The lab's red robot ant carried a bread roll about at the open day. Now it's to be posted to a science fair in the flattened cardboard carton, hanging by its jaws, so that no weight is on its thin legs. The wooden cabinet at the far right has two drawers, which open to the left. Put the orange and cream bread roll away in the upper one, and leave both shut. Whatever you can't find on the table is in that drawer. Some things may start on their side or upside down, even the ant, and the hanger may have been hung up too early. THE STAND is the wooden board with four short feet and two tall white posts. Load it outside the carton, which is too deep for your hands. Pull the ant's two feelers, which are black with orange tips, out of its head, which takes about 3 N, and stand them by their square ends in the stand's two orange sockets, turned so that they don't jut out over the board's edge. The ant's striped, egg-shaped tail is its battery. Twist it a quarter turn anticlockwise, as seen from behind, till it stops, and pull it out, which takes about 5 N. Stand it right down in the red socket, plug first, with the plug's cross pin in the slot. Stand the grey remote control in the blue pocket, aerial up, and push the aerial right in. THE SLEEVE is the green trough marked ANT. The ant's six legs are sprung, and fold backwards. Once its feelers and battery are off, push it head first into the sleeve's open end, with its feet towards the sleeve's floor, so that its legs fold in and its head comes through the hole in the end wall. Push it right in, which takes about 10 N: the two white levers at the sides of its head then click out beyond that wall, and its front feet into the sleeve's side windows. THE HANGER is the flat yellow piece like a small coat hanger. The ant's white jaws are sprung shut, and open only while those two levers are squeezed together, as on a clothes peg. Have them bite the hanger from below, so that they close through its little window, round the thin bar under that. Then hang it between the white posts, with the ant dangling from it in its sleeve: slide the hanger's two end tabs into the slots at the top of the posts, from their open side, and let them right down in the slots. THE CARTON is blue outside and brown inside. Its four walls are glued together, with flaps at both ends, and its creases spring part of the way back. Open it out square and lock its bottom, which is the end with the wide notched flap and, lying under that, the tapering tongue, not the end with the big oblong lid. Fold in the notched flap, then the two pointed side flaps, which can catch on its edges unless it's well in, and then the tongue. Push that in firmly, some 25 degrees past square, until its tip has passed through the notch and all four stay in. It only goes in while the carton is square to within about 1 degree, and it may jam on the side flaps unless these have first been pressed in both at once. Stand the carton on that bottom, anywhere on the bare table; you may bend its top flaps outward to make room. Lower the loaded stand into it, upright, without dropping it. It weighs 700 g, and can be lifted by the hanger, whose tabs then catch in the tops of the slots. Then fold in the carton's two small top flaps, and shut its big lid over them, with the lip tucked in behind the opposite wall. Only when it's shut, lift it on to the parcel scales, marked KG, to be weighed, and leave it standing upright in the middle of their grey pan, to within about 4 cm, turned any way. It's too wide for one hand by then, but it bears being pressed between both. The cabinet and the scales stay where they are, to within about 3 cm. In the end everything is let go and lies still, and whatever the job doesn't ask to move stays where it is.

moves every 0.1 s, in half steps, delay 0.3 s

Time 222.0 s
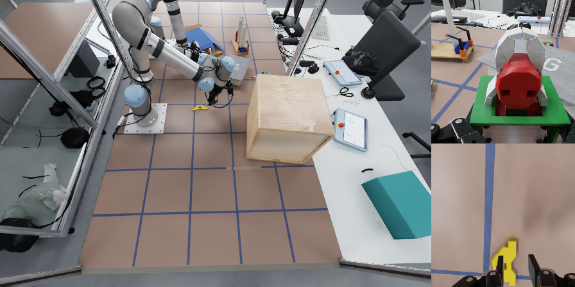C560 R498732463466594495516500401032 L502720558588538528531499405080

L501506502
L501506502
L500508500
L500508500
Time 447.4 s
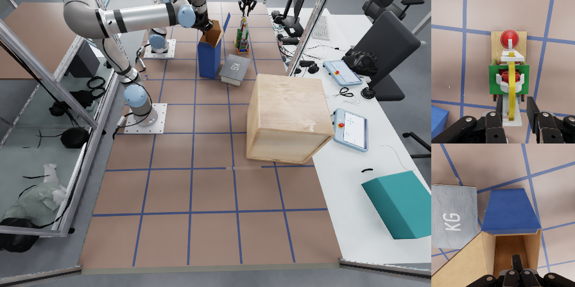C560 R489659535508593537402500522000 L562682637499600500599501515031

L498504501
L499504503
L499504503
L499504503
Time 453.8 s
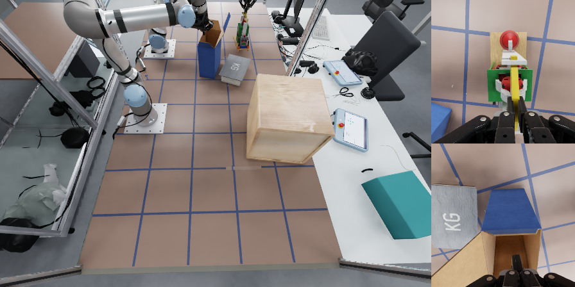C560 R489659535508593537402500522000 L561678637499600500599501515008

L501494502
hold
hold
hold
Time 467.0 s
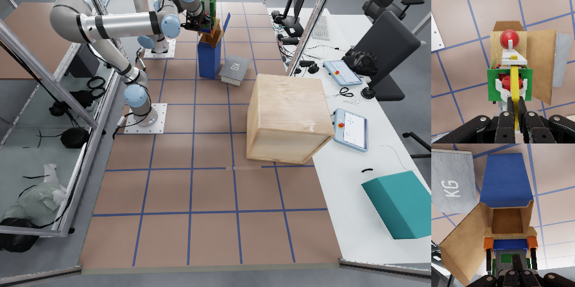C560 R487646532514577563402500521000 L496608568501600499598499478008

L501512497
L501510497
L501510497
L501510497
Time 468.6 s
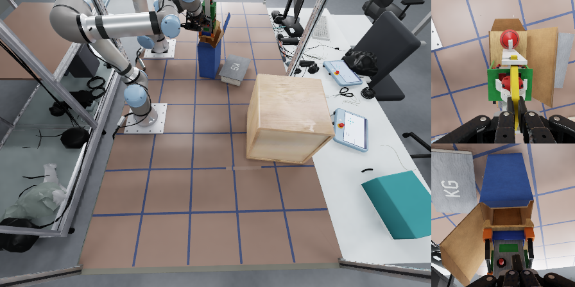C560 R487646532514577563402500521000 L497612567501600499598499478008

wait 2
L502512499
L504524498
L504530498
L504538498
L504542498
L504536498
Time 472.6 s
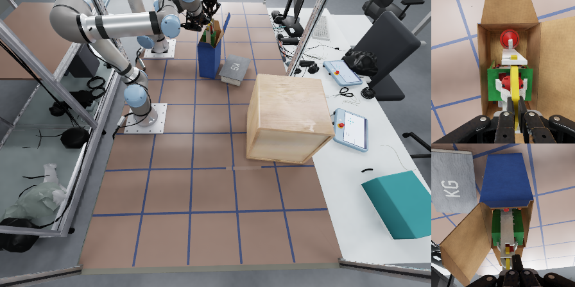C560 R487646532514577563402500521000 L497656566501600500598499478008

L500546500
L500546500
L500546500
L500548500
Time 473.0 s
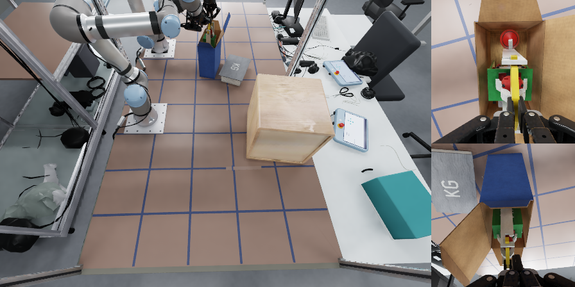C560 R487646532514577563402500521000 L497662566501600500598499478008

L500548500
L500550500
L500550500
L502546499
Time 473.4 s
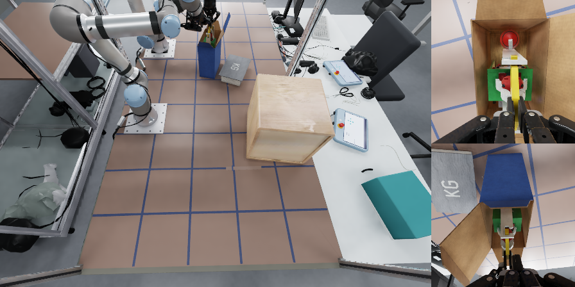C560 R487646532514577563402500521000 L497667566501600500598499478008

L502544499
L502542499
L500540500
L500536500
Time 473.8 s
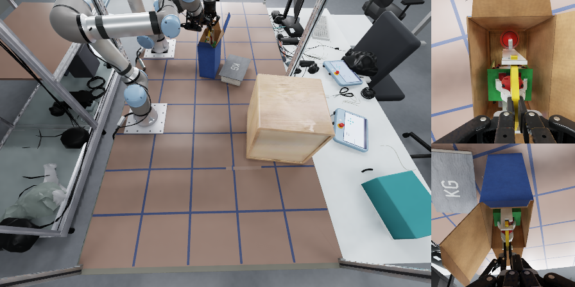C560 R487646532514577563402500521000 L497673566501600500598499478008

L500534500
L500530500
L500526500
L500524500
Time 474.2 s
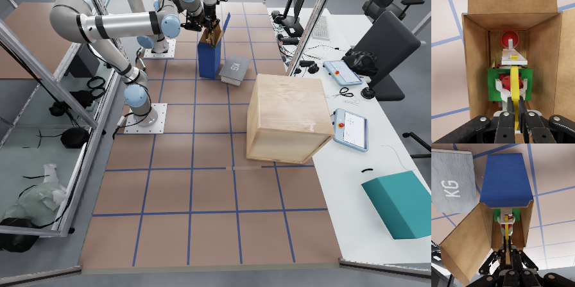C560 R487646532514577563402500521000 L497677566501600500598499478008

L502522499
L502520499
L502518499
L500518500
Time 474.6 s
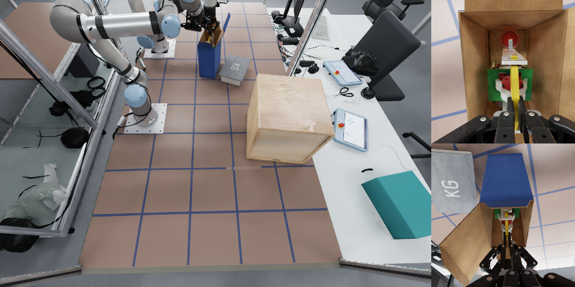C560 R487646532514577563402500521000 L497680566501600500598499478008

L500516500
L500514500
L500514500
L500512500
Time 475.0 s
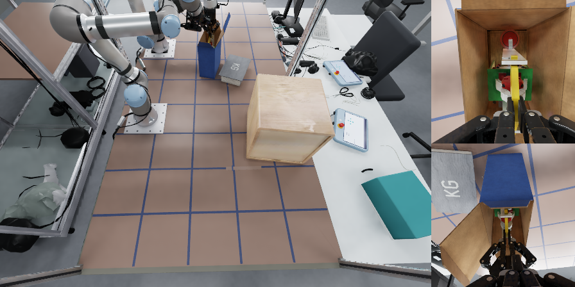C560 R487646532514577563402500521000 L497682566501600500598499478008

L500512500
L500512500
L500512500
L500512500
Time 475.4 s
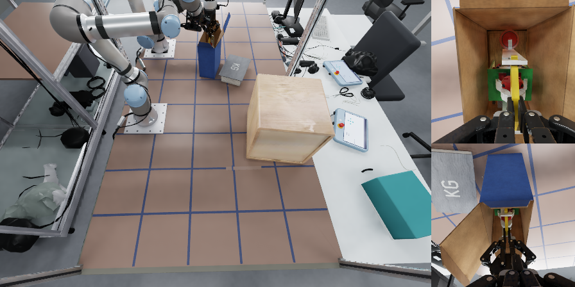C560 R487646532514577563402500521000 L497684566501600500598499478008

L500512500
L500510500
L500510500
L500510500
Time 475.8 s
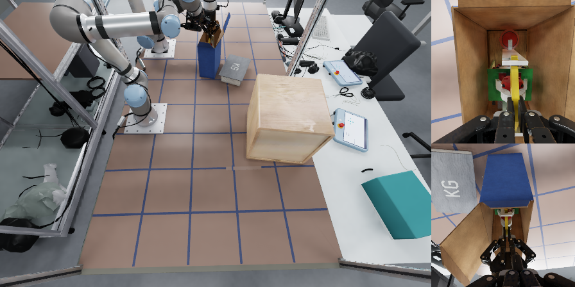C560 R487646532514577563402500521000 L497685566501600500598499478008

L500512500
L500512500
L500510500
L500508500
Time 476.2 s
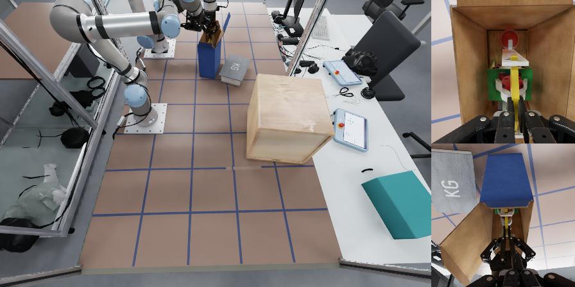C560 R487646532514577563402500521000 L497685566501600500598499478008

L500506500
L500504500
hold
hold
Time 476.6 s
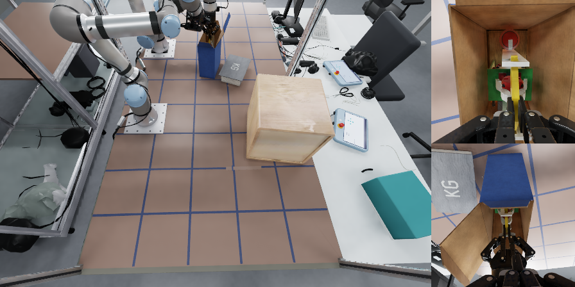C560 R487646532514577563402500521000 L497686566501600500598499478008

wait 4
L500500500500500500515
L500500500500500500515
L500500500500500500515
L500500500500500500515
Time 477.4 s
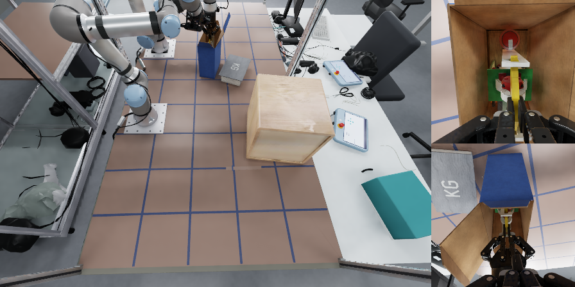C560 R487646532514577563402500521000 L497687566501600500598499478008

L500500500500500500505
hold
hold
hold
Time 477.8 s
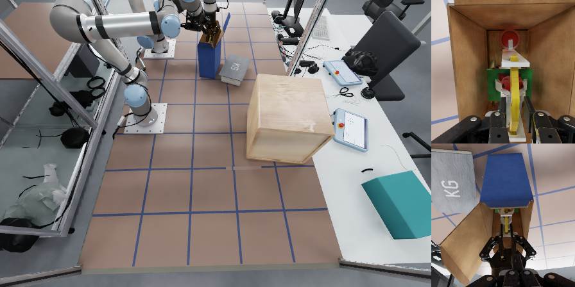C560 R487646532514577563402500521000 L497687566501600500598499478023

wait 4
L500488500
L500476500
L500464500
L500454500
L500450500
L500460500
L500460500
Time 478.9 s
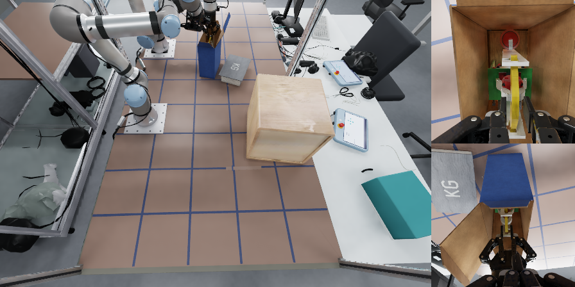C560 R487646532514577563402500521000 L497685566500600500598499478023

L500458500
L500454500
L500450500
L498448501
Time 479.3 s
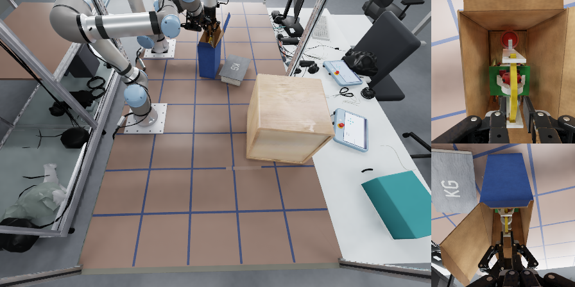C560 R487646532514577563402500521000 L497680566500600500598499478023

L498460501
L500472500
L501482502
L501490502
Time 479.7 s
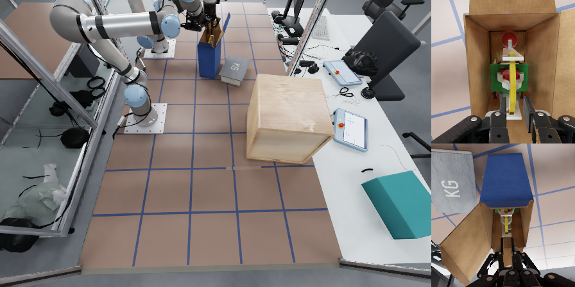C560 R487646532514577563402500521000 L497675566500600500598499478023

L501494502
L501496502
hold
hold
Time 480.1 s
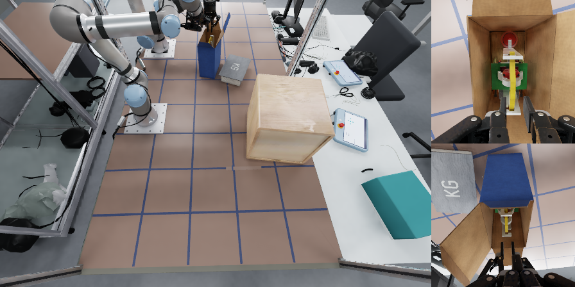C560 R487646532514577563402500521000 L497672566501600500598499478023

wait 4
L502498510498500501500
L506496522497500504500
L508494532494500505500
L510492540492500506500
L511490543492500506500
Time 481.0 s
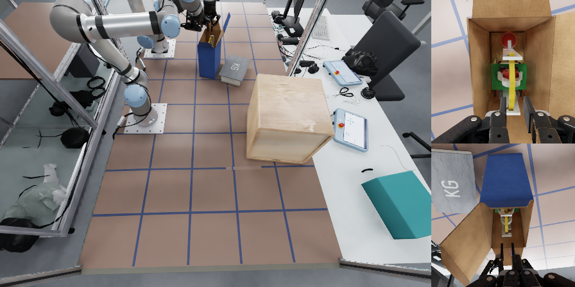C560 R487646532514577563402500521000 L497672567501600499598499478023

L510490544493502508500
L509492538494502505500
L509490538492502506500
L509492538492500506500
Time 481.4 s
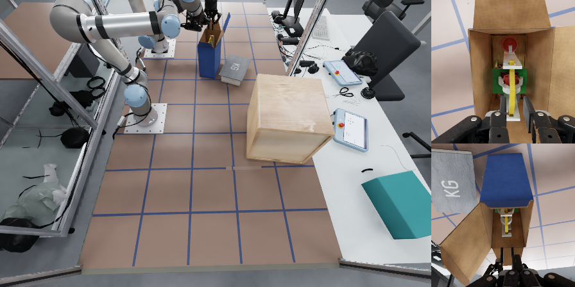C560 R487646532514577563402500521000 L498671571498600497598501478023

L508490540490500507500
L509490542490500507500
L510490544490500507500
L510490546489500505500
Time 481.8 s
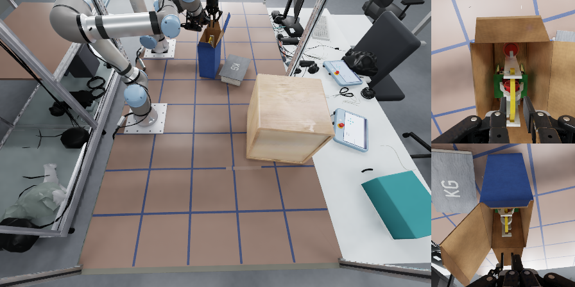C560 R487646532514577563402500521000 L499670576496600494597503477023

L509492538491500504500
L507494539491500504500
L507494539491500504500
L506492541490500502500
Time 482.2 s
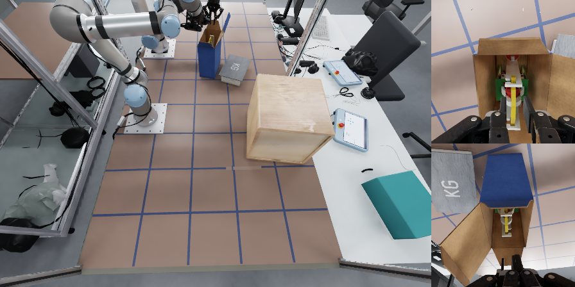C560 R487646532514577563402500521000 L501668581493599489597504477023

L508492545488500503500
L508492545488500503500
L509490547488500503500
L507492539490500502500
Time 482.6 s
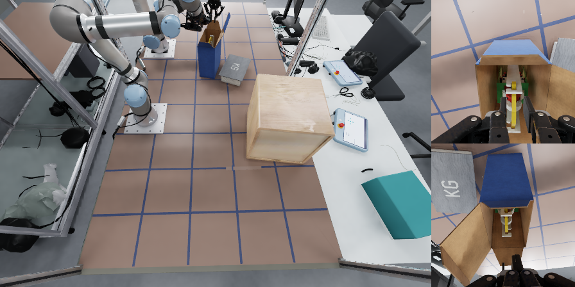C560 R487646532514577563402500521000 L501667586492599486597505477023

L507494539490498502500
L507498539490498502500
L509500542487498501500
L510500544487498501500
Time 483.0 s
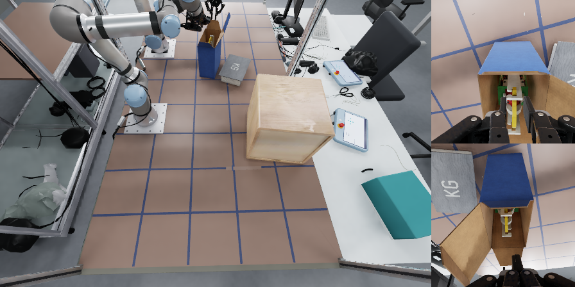C560 R487646532514577563402500521000 L502666591491598481597505477023

L510502544487498501500
L509502542487500501500
L507502539489500501500
L508504536489500501500
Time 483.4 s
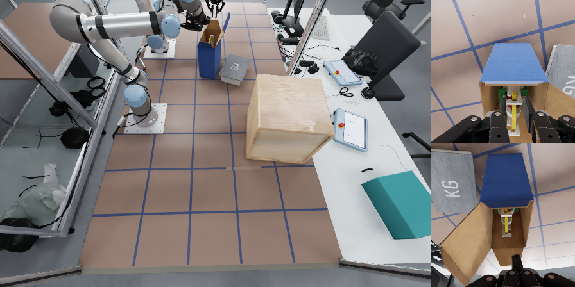C560 R487646532514577563402500521000 L503666596490597476597504477023

L508504532491498500500
L506506528493498499500
L507506525493498499500
L506508522493498499500
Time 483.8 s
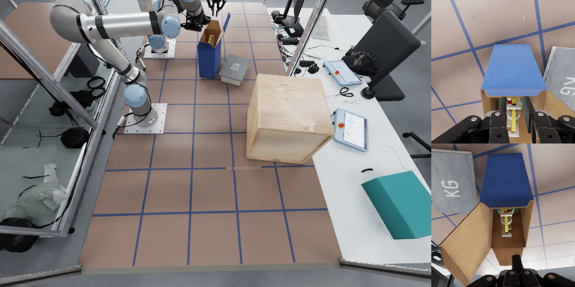C560 R487646532514577563402500521000 L504666601490595472597503477023

L505510520
L504510518
L503508516496500500500
L503508516
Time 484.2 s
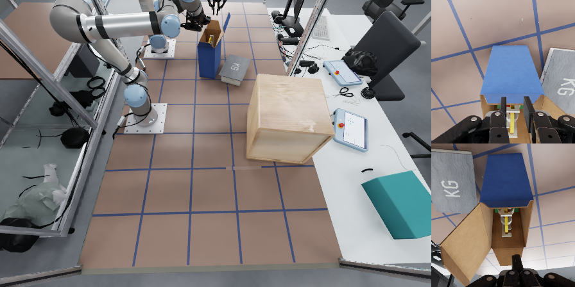C560 R487646532514577563402500521000 L505666604491595469598502478023

L502506514
L501506513496500502500
L502506510
L502506510
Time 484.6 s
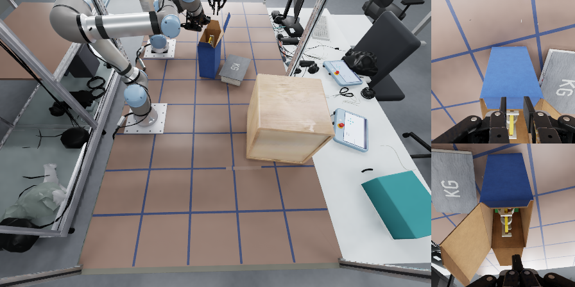C560 R487646532514577563402500521000 L506667606492594467598501478023

L502506510496500500500
L502504508
L502504508
L502506508
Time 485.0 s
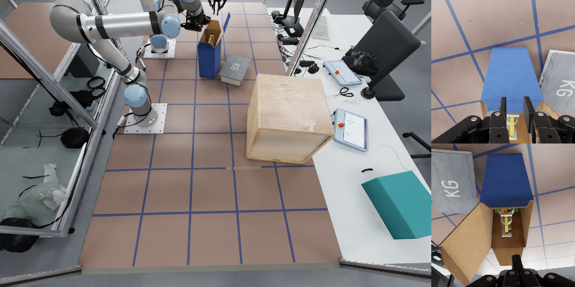C560 R487646532514577563402500521000 L506667608491594466598501478023

L501506506
L501506506
L501506506498498501500
L502506508
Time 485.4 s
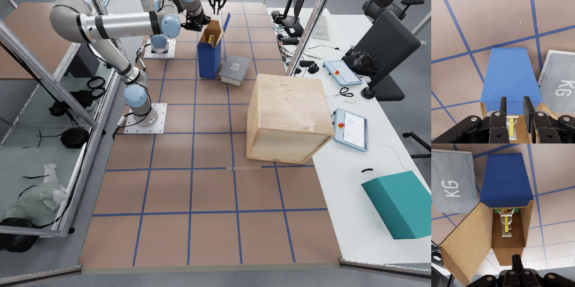C560 R487646532514577563402500521000 L506667609492593465598500478023

L503506507496498500500
L503506507
L503504505
L501504502
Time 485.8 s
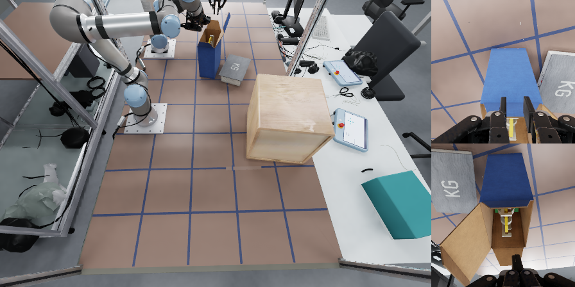C560 R487646532514577563402500521000 L506668610492593465598500479023

hold
hold
hold
hold
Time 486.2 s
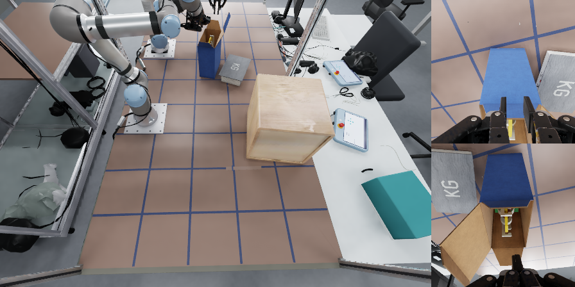C560 R487646532514577563402500521000 L507668610493593463598500479023

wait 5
R502530490490500502500
R506596466466502507500
R506656438442500514500
R503668430436500515500
R501632442448498511500
R498586459464498508500
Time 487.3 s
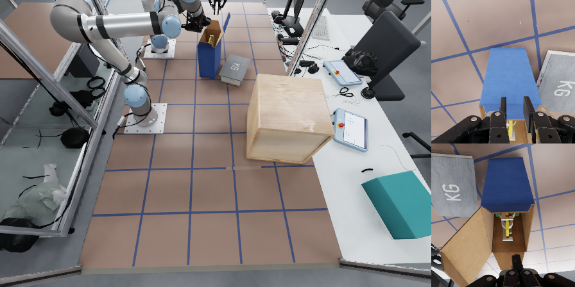C560 R487650531513580559402500522000 L506668610492593463598500479023

R498548477480498505500
R499524487490500502500
R497512495
R499506498
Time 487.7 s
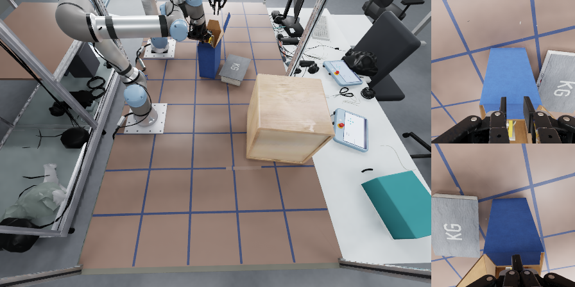C560 R488666524509591539402500521000 L506668610492593463598500479023

hold
hold
hold
hold
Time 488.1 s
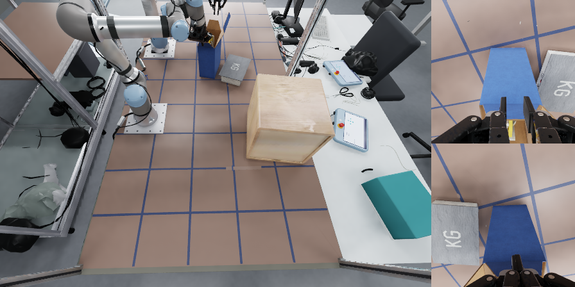C560 R487668523508593536402500521000 L506668610492593463598500479023

hold
R502508508 L498508492500500500478
R503518516 L497516484500502500478
R504526522 L495524476500502500478
R505532529 L493530470
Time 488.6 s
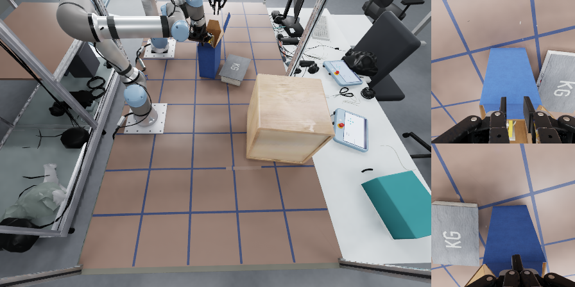C560 R487668523508593536402500522000 L506668610492593463598500479023

R504534531 L492532468500500500493
R504536531 L493534466
R504538531 L493534466
R505534529 L492530468
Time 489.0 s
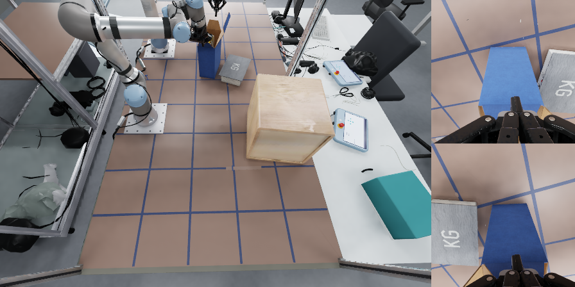C560 R488671525508593537402500522000 L506670608492593463598500478000

R506522531 L492520464
R507508534 L490512460
R506500532 L492504464
R510488535 L491496462
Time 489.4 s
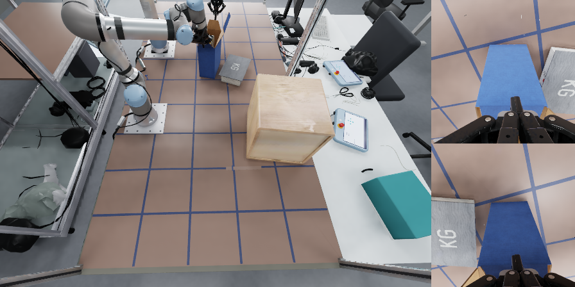C560 R488675529508593537402500522000 L505674604492593463598500479001

R510482535 L491490462
R508482532 L492490468
R509482533 L492490464
R508484536 L491490462
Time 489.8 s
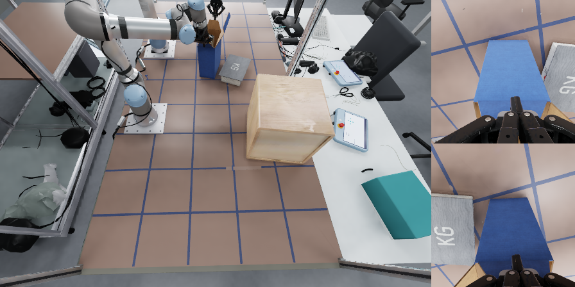C560 R489676533508593537402500522000 L504675600492593463598500479001

R507488530 L492490468
R507490534 L492494464
R509494538 L491496462
R508496532 L493498466
